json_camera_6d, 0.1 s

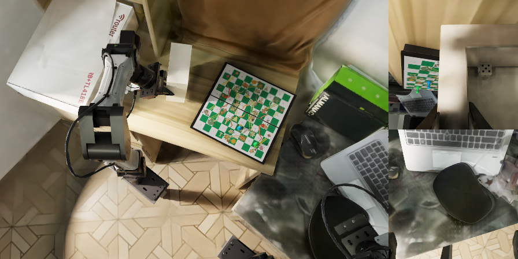R 393 250 775, 40 -4 91, 55 81 -21, 98. L -74 -121 1051, 64 25 73, 10 -96 25, 22. Camera 1170, 0 -25 -97
{"right": {"position": [0.393, 0.250, 0.775], "rotation": [0.731, -0.588, -0.348, 0.552, 0.808, -0.206], "gripper": 0.098}, "left": {"position": [-0.074, -0.121, 1.051], "rotation": [-0.762, 0.085, 0.642, 0.099, -0.964, 0.245], "gripper": 0.022}}

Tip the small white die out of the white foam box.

{"right": {"position": [0.393, 0.250, 0.775], "rotation": [0.731, -0.586, -0.350, 0.551, 0.809, -0.206], "gripper": 0.098}, "left": {"position": [-0.067, -0.125, 1.064], "rotation": [-0.608, 0.200, 0.768, 0.023, -0.963, 0.269], "gripper": 0.000}}
